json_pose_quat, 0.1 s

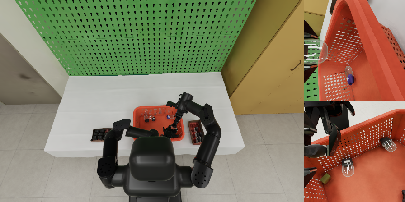R 425 -178 201, -51 28 -81, 72 -38 -58, 54. L 407 -166 172, 71 -38 -59, 46 89 -1, 40. Camera -89 -21 1403, 53 3 -85, 1 -100 -2
{"right": {"position": [0.425, -0.178, 0.201], "rotation": [0.265, -0.817, -0.489, 0.153], "gripper": 0.054}, "left": {"position": [0.407, -0.166, 0.172], "rotation": [0.440, 0.212, 0.866, -0.111], "gripper": 0.040}}

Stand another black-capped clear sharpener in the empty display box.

{"right": {"position": [0.427, -0.176, 0.199], "rotation": [0.267, -0.816, -0.487, 0.156], "gripper": 0.013}, "left": {"position": [0.407, -0.167, 0.173], "gripper": 0.000}}
